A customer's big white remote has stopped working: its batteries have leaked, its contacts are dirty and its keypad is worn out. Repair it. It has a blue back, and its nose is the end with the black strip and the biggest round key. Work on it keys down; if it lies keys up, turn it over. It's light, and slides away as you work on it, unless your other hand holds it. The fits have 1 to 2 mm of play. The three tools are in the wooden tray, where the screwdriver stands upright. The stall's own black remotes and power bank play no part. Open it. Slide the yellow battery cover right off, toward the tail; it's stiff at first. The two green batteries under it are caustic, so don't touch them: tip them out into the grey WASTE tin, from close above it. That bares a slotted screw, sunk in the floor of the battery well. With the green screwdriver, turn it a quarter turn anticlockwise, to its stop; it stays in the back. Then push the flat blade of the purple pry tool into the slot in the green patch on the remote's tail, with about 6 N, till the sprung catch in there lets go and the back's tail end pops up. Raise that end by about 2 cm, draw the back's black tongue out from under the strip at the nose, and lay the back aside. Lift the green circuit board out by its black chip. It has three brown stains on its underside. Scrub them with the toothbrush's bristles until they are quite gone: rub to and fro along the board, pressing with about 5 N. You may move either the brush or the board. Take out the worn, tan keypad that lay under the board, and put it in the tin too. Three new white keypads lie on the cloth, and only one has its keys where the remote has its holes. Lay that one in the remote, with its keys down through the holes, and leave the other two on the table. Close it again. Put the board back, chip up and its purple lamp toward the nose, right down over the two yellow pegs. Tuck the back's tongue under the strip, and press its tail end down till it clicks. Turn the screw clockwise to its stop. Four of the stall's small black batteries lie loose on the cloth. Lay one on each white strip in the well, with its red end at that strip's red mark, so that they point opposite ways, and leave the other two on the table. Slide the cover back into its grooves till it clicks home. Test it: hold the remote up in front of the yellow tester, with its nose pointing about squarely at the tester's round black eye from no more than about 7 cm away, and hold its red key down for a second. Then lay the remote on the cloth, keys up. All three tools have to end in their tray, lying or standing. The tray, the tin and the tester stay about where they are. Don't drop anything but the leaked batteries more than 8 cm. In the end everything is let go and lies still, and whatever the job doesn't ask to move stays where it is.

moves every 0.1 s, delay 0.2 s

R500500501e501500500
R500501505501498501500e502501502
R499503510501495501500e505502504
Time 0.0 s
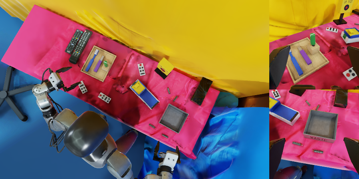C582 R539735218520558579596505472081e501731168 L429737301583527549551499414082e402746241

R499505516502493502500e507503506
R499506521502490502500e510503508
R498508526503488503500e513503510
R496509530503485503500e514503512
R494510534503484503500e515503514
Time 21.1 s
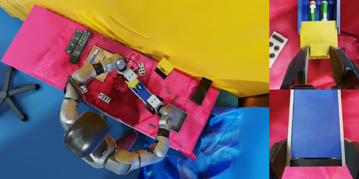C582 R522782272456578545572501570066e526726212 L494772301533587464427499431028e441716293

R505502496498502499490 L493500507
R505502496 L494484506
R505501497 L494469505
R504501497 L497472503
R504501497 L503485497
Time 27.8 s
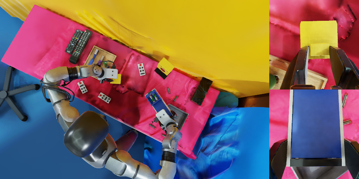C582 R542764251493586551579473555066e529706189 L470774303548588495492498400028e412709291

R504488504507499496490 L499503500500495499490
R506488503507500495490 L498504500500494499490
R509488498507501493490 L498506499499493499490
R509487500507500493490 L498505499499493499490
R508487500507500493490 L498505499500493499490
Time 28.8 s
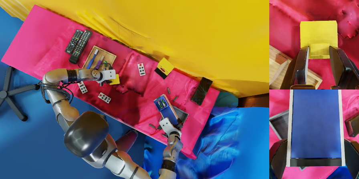C582 R551761243512583555576457549066e526698182 L468779302548588503510498401028e410711290

R509489499507501493490 L501505499
R509489499507501494490 L500506499
R510490497507501494490 L500506499
R505492501506500496490 L500505500
R507492500506501495490 L500503500
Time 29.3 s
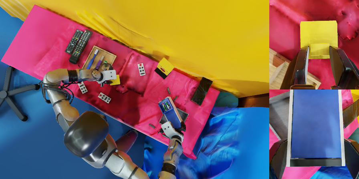C582 R556759239522579557572447545066e525694181 L468780302548588502511497401028e411712290

R508491498506501494490 L500503500
R510492495505502494490 L500503499
R511491495506502494490 L500503499
R512491495506502493490 L500502499
R512491494506502493490 L500502499
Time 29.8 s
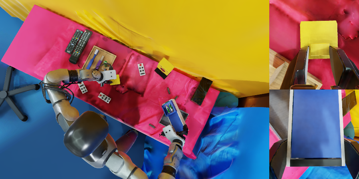C582 R560758235530575559569440541066e524691181 L468781302548588503511497401028e411713290

R508493498505501495490 L500502499
R509493497505501494490 L501502499
R510493495505501493490 L501502499
R512492493504502492490
R512492492504502492490
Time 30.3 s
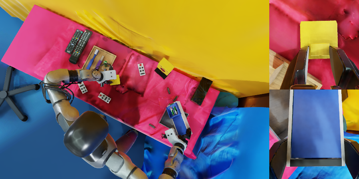C582 R564756231539570560565433536066e523689181 L468782302548588503511497401028e411713290

R513491492505502492490
R511492494505501493490
R510491495504499487490
R509489496504497481490
R506489497503496477490 L500500500500500499514
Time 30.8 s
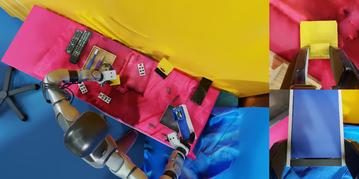C582 R569754227549563561558425532066e523689181 L468782302548588502511497401028e411713290

R502490500502494476490 L500500500500500500514
R499493503502495482490 L499494500500500500512
R498495503502496488490 L497488501
R498495503502497492490 L497482501
R498497502501497493490 L500480499
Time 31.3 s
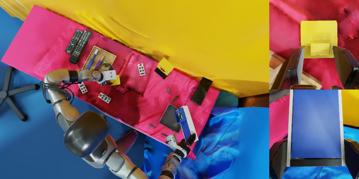C582 R571751226561546564531411534066e523690181 L468782302548588503511497401040e411713290

R497497503501497493490 L500480498
R497498503502497493490 L499481498
R498498502502497494490 L499484498
R497498503502497493490 L500484498
R497497503501497492490 L500482498
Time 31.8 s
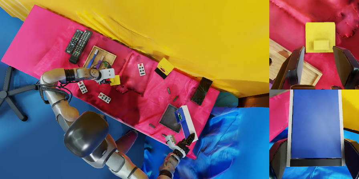C582 R571750226563539567519408535066e523692180 L466774303548588504512498401040e408708289

R496497503501496491490 L499480499
R496497503501496491490 L499481498
R496497503501496491490 L500482498
R496497504502496491490 L499482498
R496497504502495492490 L499482498
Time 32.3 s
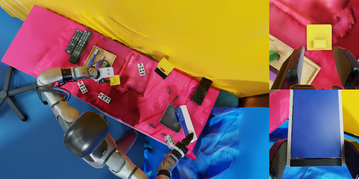C582 R570749227565532569507407536066e523694179 L466768303548588504512498401040e407705288

R496497503501495492490 L499483498
R497497502501496492490 L500484498
R497498502501497493490 L499485499
R496498502501497494490 L499487499
R497498502501497495490 L499489499
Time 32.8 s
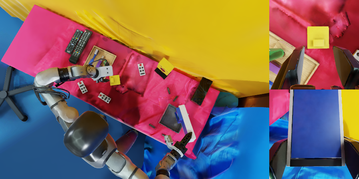C582 R570748228565524572494407536066e524697179 L466761303548588504511498401040e406702287

R495497504501494490490 L500493498
R493497505501492484490 L500495499
R494496504501493486490 L500497499
R494495504501493486490 L500497500
R493494504501492485490 L501497500
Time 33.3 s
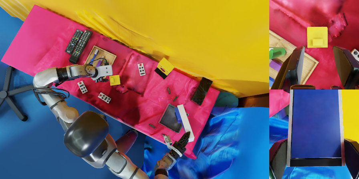C582 R569748228564515575479409536066e524701178 L465759302548588503511498401040e405701286

R493497504501492486490 L501497500
R493496504501492486490 L501497500
R493497504501492487490 L501497500
R492498504501492488490 L501497500
R494498503501493490490 L500498499
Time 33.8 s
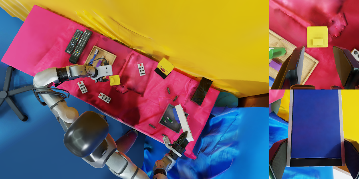C582 R567746229559502581458415533066e523706177 L465758302548588503511498401040e405701286

R494498503501494490490
R493498503501493489490
R492498504501493489490
R493498503501493490490
R493499503501493490490
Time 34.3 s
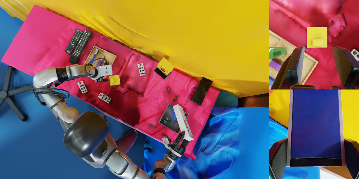C582 R565745230552493585443423529066e523711177 L465758302548588503511498401040e405700286

R493499503501493489490
R492500503501492489490
R493499502500493490490
R494500502500495494490
R496500501500497497490
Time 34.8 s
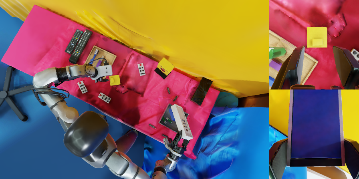C582 R563745231543484589429434522066e523715178 L465758302548588503511498401040e405700286

R497501501
R497501501
R497501502
R497501502
R497501502
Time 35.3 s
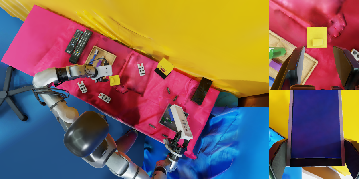C582 R563744231540483590425437521066e522716178 L465758302548588503511498401040e405700286

R497501501
R497501501
R498501501
R498501501
R497501501
R497501502
R497501502
R498501501
R498501501
R498501501
R497501502
R497501502
R498501501
R498501501
R498501501
R498501501
R498501501
R498501501
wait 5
R503500499500504508490 L499500504502507502500
R507500498500507515490 L497500508504515505500
R509500497500510520490 L496501512506521508500
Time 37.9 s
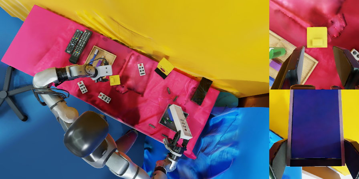C582 R562745231539483590425436520066e522716178 L465758302548588503510497401040e405700286

R510500497500512521490 L493503513506521509500
R510501497500512522490 L493503514506521510500
R509501497501511522490 L493502514506521509500
R509502497501510522490 L494502514506522509500
R508502497501510522490 L493502514506521509500
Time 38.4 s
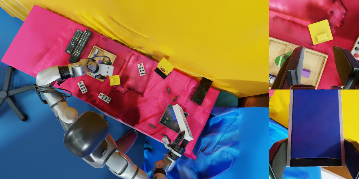C582 R566745230554497584449419530066e523708177 L464758305539592495480503402040e408701288

R507503497501510523490 L494501513506522509500
R506503497501510523490 L494501513506522508500
R506504497501509523490 L494501513506522508500
R505505496501508523490 L495502513506522508500
R505506496502508523490 L495501513506522509500
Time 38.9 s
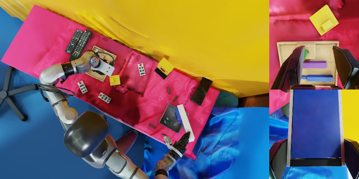C582 R569746228564517575483408535066e524699178 L462758310526596491449506414040e412702290

R504506497502508523490 L495501513506522509500
R504506497502508524490 L494501513506522509500
R505504497502508523490 L494501513506522509500
R506503497503507522490 L494501513506523508500
R505504498503507522490 L495501513506523508500
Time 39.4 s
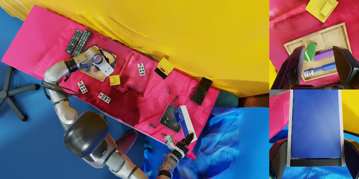C582 R570750226563539567519408535066e523691180 L460758315512599492424505435040e416703292

R506503498503507522490 L495501513506522509500
R506502498503508522490 L495501513506522509500
R504493500501504516490 L496500510504514506500
R503485501500500510490 L497500505502507503500
R501479503499497506490 L499499502
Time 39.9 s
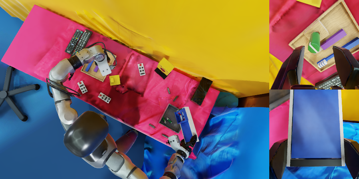C582 R572753224554558562552420530066e522688181 L458759320500600498407499464040e420704294

R500479504500496506490 Le503493500
R500479503499496505490 Le503492500
R500480502499496505490
R501484500499498504490 L498503500
R497491504499497505490
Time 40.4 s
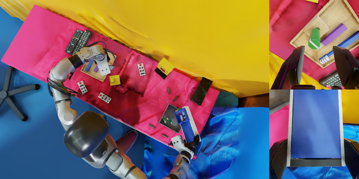C582 R571746225545565562558426535066e521683183 L457758321498600500405498468040e422702294

R492496507499497506490
R489498510498495506490
R488497513499495506490
R489497512499495506490
R489500512499496505490
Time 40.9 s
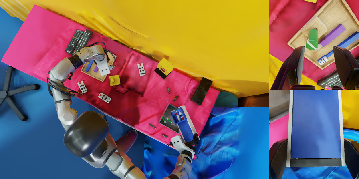C582 R568745226535571561562433541066e520681183 L457759321497600499406497467040e422702294

R490502511499497504490
R488504512499497504490 Le502494500
R488505511499496505490 Le502494500
R488505512499496505490e502508495 L498502499
R488505512499496505490 L497504498
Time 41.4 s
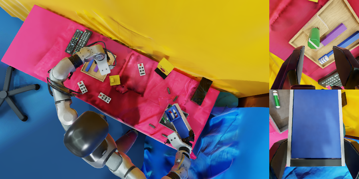C582 R563747230526575561565440547066e520682183 L457758322498600500406498467040e422702294

R487508509498497505490 L499502499
R491510500496498504490
R491506505498498503490
R491504509499497503490
R487505512499496505490
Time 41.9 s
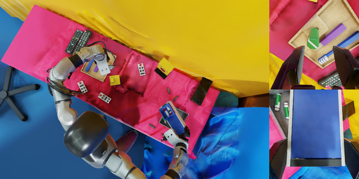C582 R558750233518579559566446552066e522685182 L457759321498600500406498467040e422701294

R487505512500495505490
R488504512499496504490
R487504512499496504490
R488504512499496504490
R491502509500496503490
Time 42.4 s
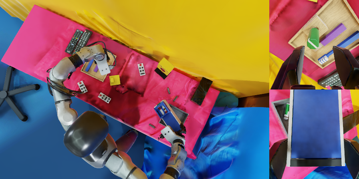C582 R552754237509581558567452557066e523689182 L457759321498600500406498467040e422700294

R491502509500496503490 Le502495500
R490502510499496503490 Le502494500
R487504512499496505490
R487504512499496505490
R487504511499496505490
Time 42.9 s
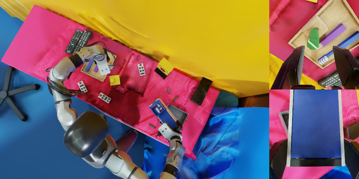C582 R548757240503583556567457561066e524692182 L457759321498600499406497467040e423700294

R487504512499495504490 L501498501
R487504512499495504490 L501498501
R490502509500496503490
R491502508499497503490
R489502509499496504490
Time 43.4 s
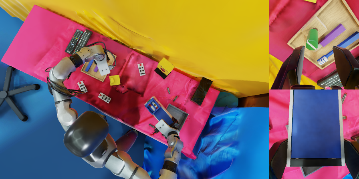C582 R543761243494584553566464565066e526698183 L456759321497600499406497467040e423699294

R486504512499495505490
R485505510499495505490
R486506509498496505490
R486506509498496505490
R486506510498496505490
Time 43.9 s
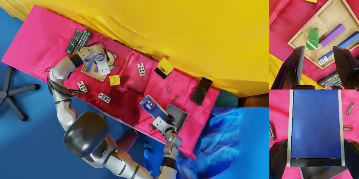C582 R538763247487585551565469569066e528702185 L457759321498600499406498467040e423699294

R490503507499497503490
R491503507499497503490
R489503508499496504490
R485504511499495505490
R486505510498495505490
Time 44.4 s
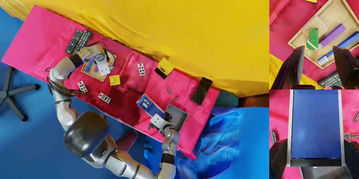C582 R534766249480586548564474572066e529707187 L457759321498600499406498467040e423699294

R486506510498495505490
R486506510499495505490
R486505509499496505490
R489502507499497504490 Le502495500
R489502508499496504490 Le502495500
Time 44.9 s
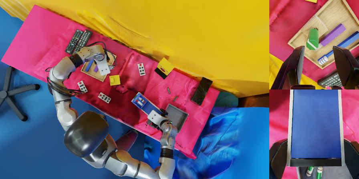C582 R529770253472585544562481576066e530712191 L457759321498600499406498467040e423699294

R488503509499496504490
R485504511499495505490 L499503498
R485504510499495506490 L501502499
R485504510499495506490
R485504510499495506490
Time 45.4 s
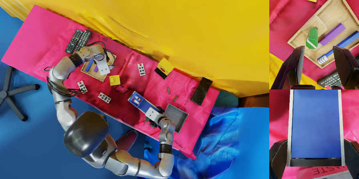C582 R524773256465585540560487579066e530715195 L456759321498600500406498467040e423698294

R485503510499494505490
R487501508500495504490
R488500508500496504490
R488500508501496504490
R488500509501495504490
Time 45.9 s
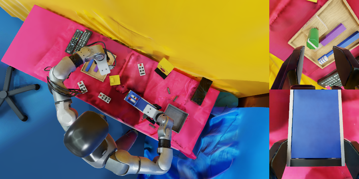C582 R520776259459584536557493582066e529719200 L457759321498600500406498467040e423698294

R489499508500495504490
R489498508500496504490
R490498507501496503490
R490498507501496503490
R490498507501496503490
